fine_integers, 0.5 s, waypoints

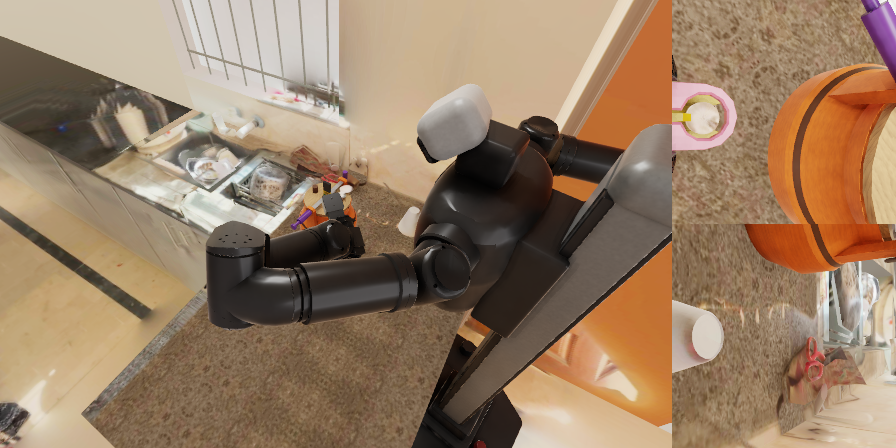R 197 -271 105, 90 13 -42, 14 -99 -1, 86. L 311 109 160, 42 -27 -87, -54 -84 0, 43. Camera -93 565 987, 43 -50 -75, -76 -65 0
19717,-27133,10470,-25780,-1710,-16418,8602,31065,10917,16046,27895,-8091,7390,4268

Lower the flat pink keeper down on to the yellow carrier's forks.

19734,-27134,10486,-25769,-1714,-16442,8606,31886,10343,15056,27851,-8218,7444,0
